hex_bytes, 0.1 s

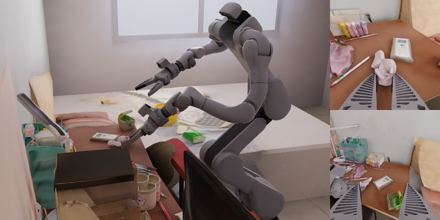R -119 616 1986, -75 41 -52, -56 1 83, 119. L -182 810 1761, -75 66 7, 9 0 100, 41. Camera 835, 0 34 94, 100 0 0

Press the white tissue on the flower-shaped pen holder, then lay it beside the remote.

81C80F7FE7F68147F8002800800800800800800AD2
